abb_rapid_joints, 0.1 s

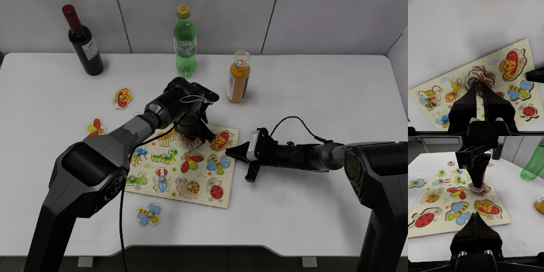R joints 8 130 -53 -78 -54 20, 362 -78 17, 24 85 -46, 96 -27 0, 0. L joints -37 135 -109 2 63 -2, 405 30 31, 7 -3 -100, -54 -84 -1, 11. Camera 9 -3 847, 44 0 -90, 1 -100 1
T_ROB_R: MoveAbsJ [7.6,129.7,-52.8,-77.8,-54.4,20.0], vmax, fine, tool0;
T_ROB_R: g_MoveTo 0.0;
T_ROB_L: MoveAbsJ [-36.8,135.1,-109.1,1.8,62.9,-2.2], vmax, fine, tool0;
T_ROB_L: g_MoveTo 11.2;

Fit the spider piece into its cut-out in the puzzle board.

T_ROB_R: MoveAbsJ [7.5,129.9,-52.6,-78.3,-53.1,20.1], vmax, fine, tool0;
T_ROB_L: MoveAbsJ [-36.8,134.6,-108.7,1.7,62.4,-2.1], vmax, fine, tool0;
T_ROB_L: g_MoveTo 0.0;
